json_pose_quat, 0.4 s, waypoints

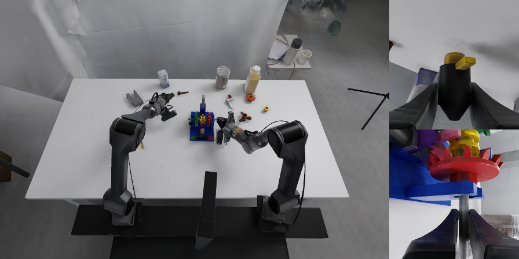R 406 -106 72, 80 48 -36, 43 -2 90, 10. L 553 194 52, 74 6 -67, -33 90 -29, 28. Camera -173 38 927, 52 -2 -85, -1 -100 2
{"right": {"position": [0.406, -0.106, 0.072], "rotation": [0.215, 0.489, 0.666, 0.521], "gripper": 0.010}, "left": {"position": [0.553, 0.194, 0.052], "rotation": [0.403, -0.217, 0.887, -0.063], "gripper": 0.028}}

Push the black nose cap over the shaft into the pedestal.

{"right": {"rotation": [0.215, 0.489, 0.666, 0.520], "gripper": 0.000}, "left": {"position": [0.523, 0.159, 0.056], "rotation": [0.313, -0.334, 0.849, -0.263], "gripper": 0.000}}
